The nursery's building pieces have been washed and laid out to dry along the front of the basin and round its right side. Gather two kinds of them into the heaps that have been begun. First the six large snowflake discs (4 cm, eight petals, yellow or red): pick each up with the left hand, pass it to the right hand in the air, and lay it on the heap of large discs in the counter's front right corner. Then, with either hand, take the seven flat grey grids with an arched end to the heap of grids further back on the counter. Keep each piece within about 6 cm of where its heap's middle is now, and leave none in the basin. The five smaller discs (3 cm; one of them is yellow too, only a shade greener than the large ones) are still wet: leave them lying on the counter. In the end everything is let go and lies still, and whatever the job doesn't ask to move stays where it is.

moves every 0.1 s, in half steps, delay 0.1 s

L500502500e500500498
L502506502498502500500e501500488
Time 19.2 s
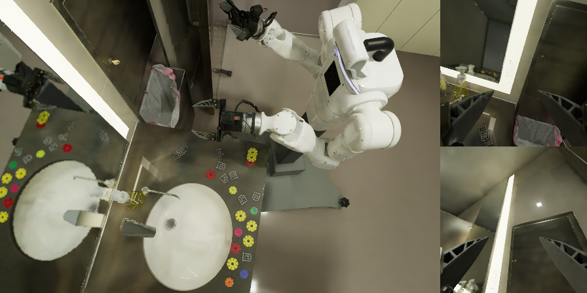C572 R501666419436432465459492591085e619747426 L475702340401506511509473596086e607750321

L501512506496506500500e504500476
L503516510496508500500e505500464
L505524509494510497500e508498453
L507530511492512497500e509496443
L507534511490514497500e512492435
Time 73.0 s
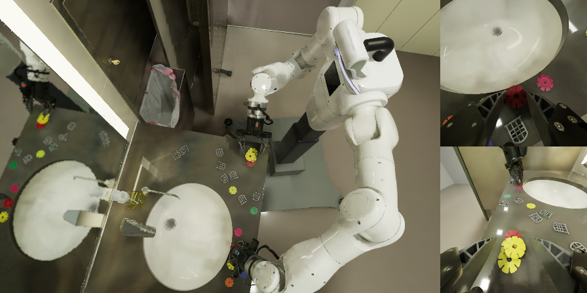C572 R532757323492557418400500509057e591748429 L512767231466590526559498581038e588655256

L502498500
L502492500
L500472500500500500506
L498456500
L496468500
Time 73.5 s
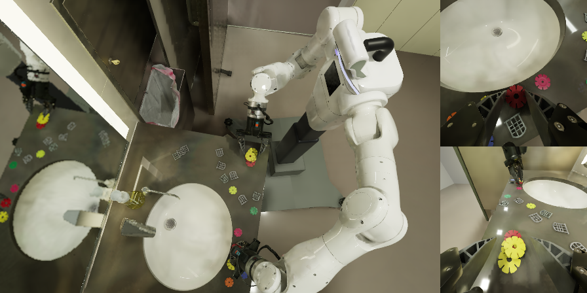C572 R532757323492557418400500509057e591748429 L513762231466590526558498581038e588654256

L500490500
hold
hold
hold
R497494494496502500500 L506494519500498500500
R493488487492504501500 L515488533500494500500
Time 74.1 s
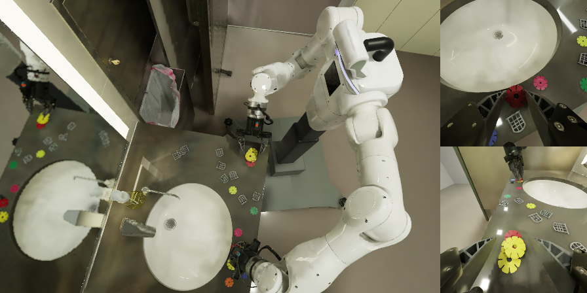C572 R531756323492557418400500510057e592748428 L513761232466591525558499582038e591650257

R492484481490506501500 L519490552500492500500
R490482479490506501500 L522494562502492500500
R488480473488504501500 L522494572502492500500
R485480470488504501500 L520492572500490500500
R485482469488506501500e520504458 L513486574502490500500
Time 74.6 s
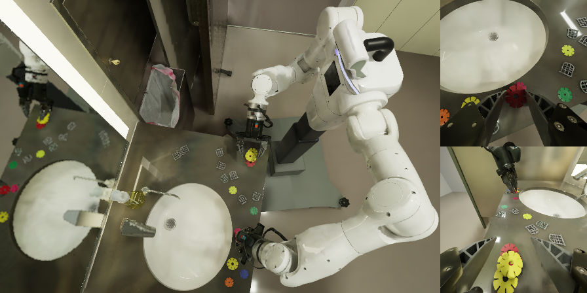C572 R529752317488549414401499514057e595749423 L517759245464591522551499586038e598641260

R485482467488506503500e522502456 L510482571502492500500
R487484465488506501500 L504478571502492500500
R483486464488506501500 L500478570502490500500
R485488463488504501500 L500476568500490500500
R487490461488504501500 L498474570500492500500
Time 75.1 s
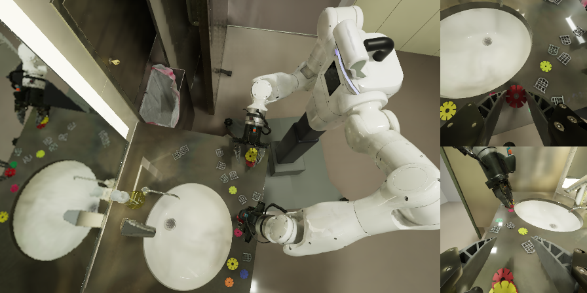C572 R524746307482537409402499519057e599749413 L519753263462590519542499591038e603631266

R488494459488506501500 L498474570500492500500
R490496459486504501500 L500474570500492500500
R496500476492502501500e503498492 L500484544e507484517
R499504494e491502513 L501494516e501494506
R495502484496502500500 L499490528500494500500
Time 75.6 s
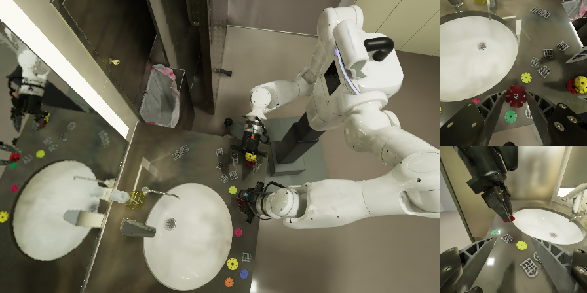C572 R522745300478529407403499522057e601749408 L519748276461591517537498593038e606626271

R495500484e492500501 L498492526e503492508
R498500478494502499500 L498488540500498500500
R493502483 L500490526
R499502490e494500503 L500494518e504496504
R497500488496500502500 L500496520500496502500
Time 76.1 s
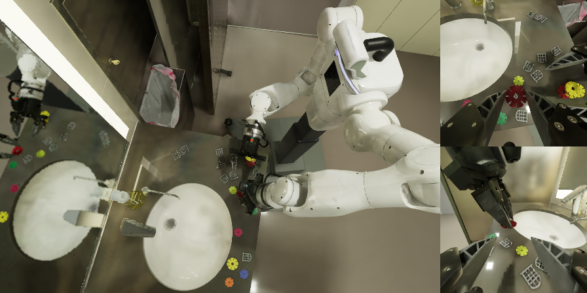C572 R520744296477525406403500524057e600749408 L519746282461591516534498594038e607624273

R495504486496502502500 L499492534500494502500
R499506488e498500504 L502494526e501494506
R501502488496500500500 L500496518
R497504490496502502500 L498494520500496500500
R499504494 L499496516
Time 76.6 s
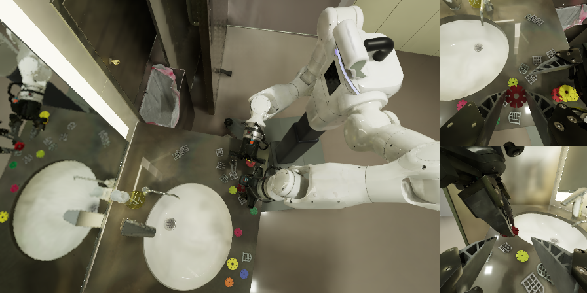C572 R519745293475521406403499526057e599749408 L519745288460591514530498595038e607623274

R501502492 L499498514
R501502494e491500507 L499498508e500498502
R499500494498500500500 L501498510
R498504496 L501498510500496500500
R499504494498502502500 L499498512
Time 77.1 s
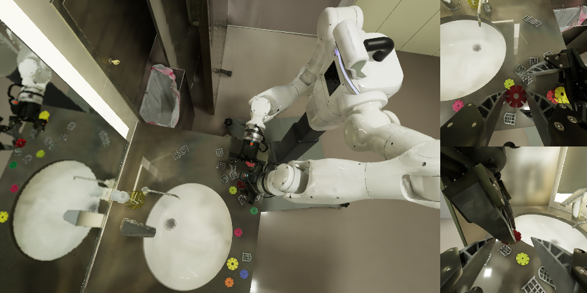C572 R519745292475520405403500526057e599749408 L519745291460590514528498596038e607623275

R499502492 L499498512
R501504492496500500500 L499498512
R498502496e493500507 L501500508e498498504
R498504498 L501500506500498500500
R500504498502500500474
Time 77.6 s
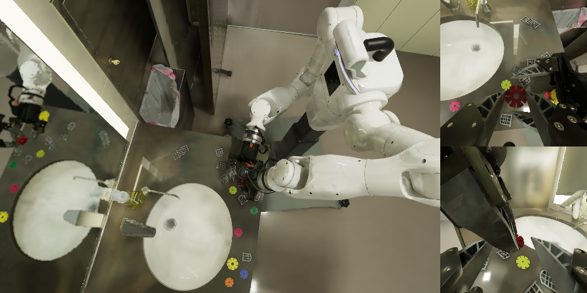C572 R519745291474517405404500527057e599749408 L519745293460591513527498596038e607622275

R500502498500500500474
R500502500500500500486
R496502502500502500495
R496502502500502500495
R496502502502502500495
R496502502502502500505
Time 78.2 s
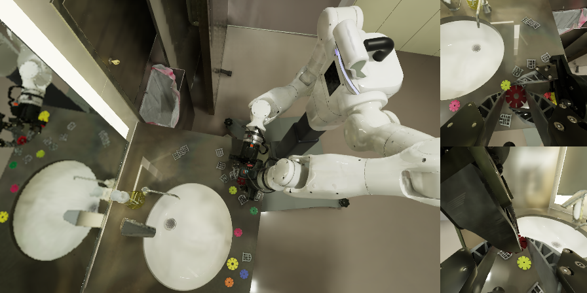C572 R519745290474517405404500526037e599749408 L519744294459590513527498596038e607622276

R496502502
R496502502
R496502502
R496502502 L500502500500500500514
R496502502 L500502500500500500513
L500496500500500500508
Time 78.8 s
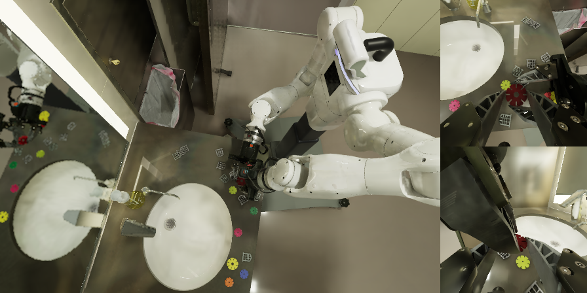C572 R518745291473518405404500528037e599749409 L519745294459590513527498596046e607622276

R504500498 L498490500
R507502511506496499500 L498484500
R512502523512494497500 L498480500
R515498539514494499500 L495488486
R518498550514492499500 L493496471
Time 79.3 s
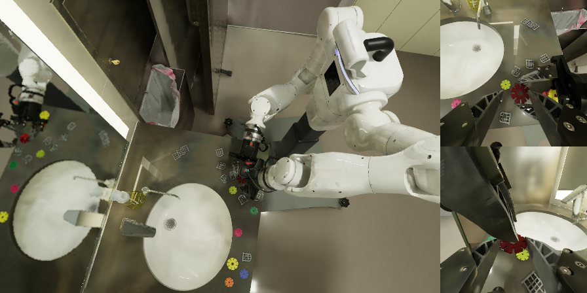C572 R520746294476524406403500525037e597749411 L519742293460591513527498596050e608621276

R519506558516492497500 L492502453
R521510562516494497500 L491504443
R524516562516492499500 L490508437
R527520561516492497500 L488512433
R525528556518492498500 L488514433
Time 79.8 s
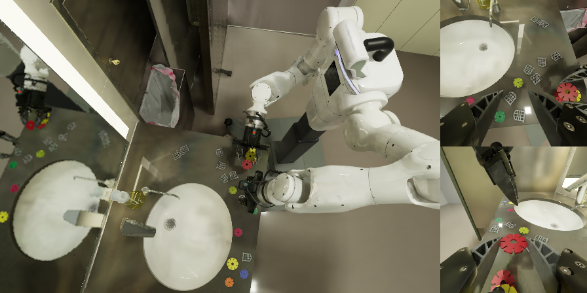C572 R526751310483539410402500518037e595749423 L518743281460591514528498596050e608624274

R523530552516492499500 L488516431
R520536542516494497500 L490516433
R517540534516494497500 L490518431
R513534517516492497500 L490518431
R507528509514492497500 L490518431
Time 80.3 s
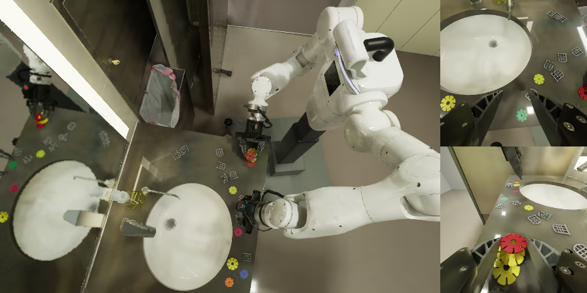C572 R530760321489553416401500513037e593748433 L516748265460590514528498596050e605628269

R504514502508496499515 L490516431
R502506500504498500515 L490516431
R504498498500498500512 L490512431
R502498498e509504489 L490510429
R504488500500500500506e507504489 L488506429
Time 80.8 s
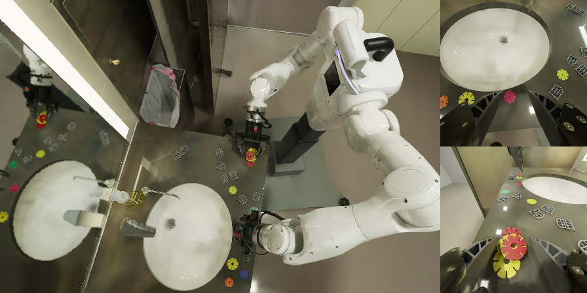C572 R531763322491558419401499510053e589747434 L514752248460590514527498596050e601635264

R504476500498500500505 L488504429
R504470504 L486500428498498500500
R503470510 L489498427
R503482506 L488500429
R502492502 L490504429
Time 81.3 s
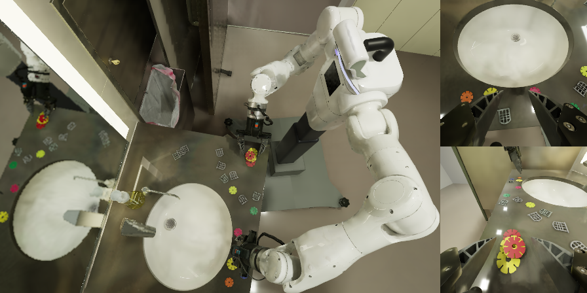C572 R531757323491557419401499510058e589747433 L512753230460591513527497596050e596642260

L494502455
Re507504485 L493512463
R504498498e510506483 L493522467
R504496496 L497526466
L496512480
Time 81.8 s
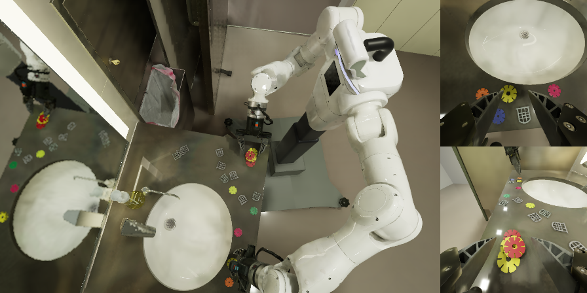C572 R531757323492557419401500510058e590747432 L511757221460591513526498596050e592649257

L497514488
L497518492
L501520492
Re510504481 L499514494
Re510504481 L499512494
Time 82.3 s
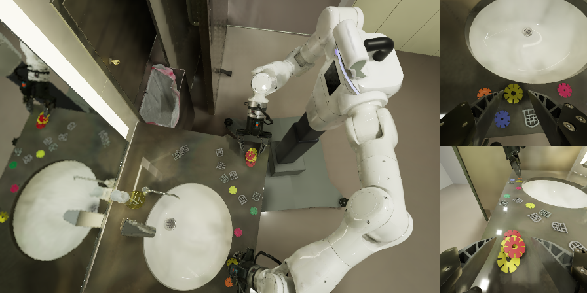C572 R531757323491558419400499510058e590747432 L510761218460591513526498596050e590653256

L497512494
L497512494
L499510494
L499508494
L498504496
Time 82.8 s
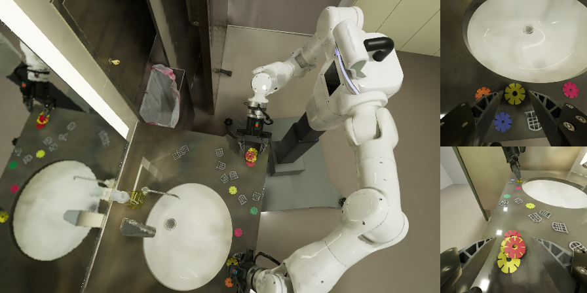C572 R531757323491557418401499510058e591748430 L510764218460591513526498596050e589655256

L498500496
L498500496
hold
hold
hold
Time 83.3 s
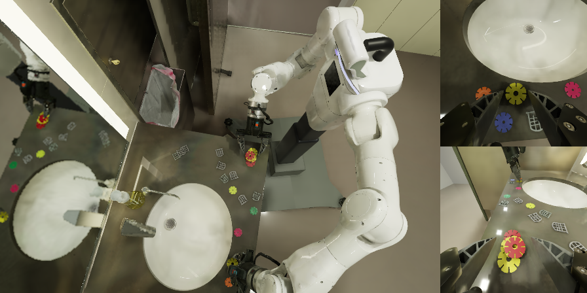C572 R531757323492557418400499510058e591748430 L510764217460591513526498596050e589655256

hold
L498504500
L496510500
L496510500
L498506498
L498504498
L500504498
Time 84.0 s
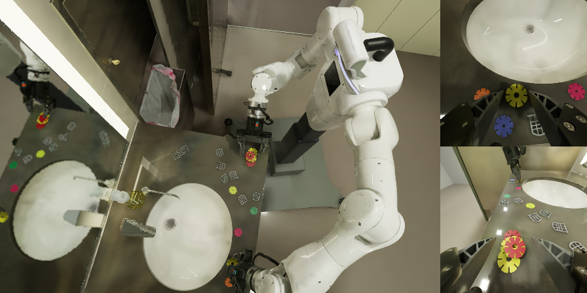C572 R531757323492557418400499510058e592748430 L510766217460591513527498596050e588657255

L500504500
L500504500
L500504500
L500504500
L500504500
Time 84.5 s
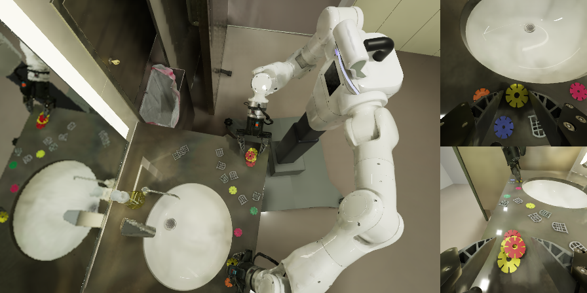C572 R531757323492557418400499510058e592748430 L510767217460591513527498596050e588657255

L500500500
hold
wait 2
L500502500500500500485
L500502500500500500485
L500502500500500500491
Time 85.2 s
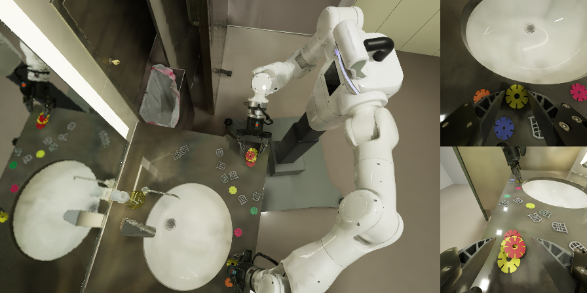C572 R531757323492557418400499510058e592748430 L509767217460591513526498596040e588657255

hold
L500498500
L500492500
L500472500500500500506
L500456500
L498470500
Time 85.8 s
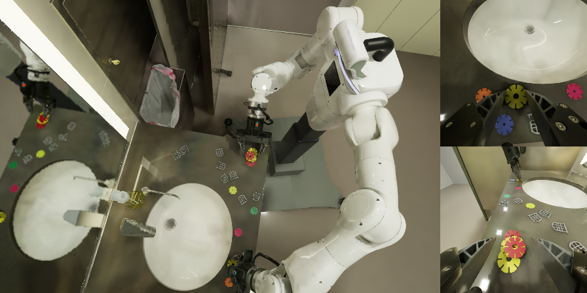C572 R531757323492557418400499510058e592748430 L509762217460591513526498596040e588655256

L500490500
hold
hold
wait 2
R497496494498502500500 L509494515
R495490488494502499500 L519490530
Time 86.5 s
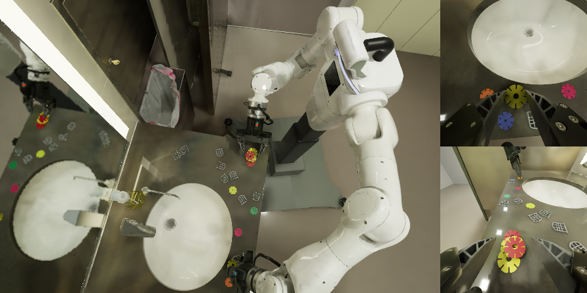C572 R531757323491557418401500510058e592748429 L510760218460591512526498596040e591652256

R491488485492504501500 L530492547
R491488485490504501500 L535496555
R492486481490504501500 L530500565
R488486477492504501500e517504465 L524502570
R488484473490504501500e516504461 L517500574
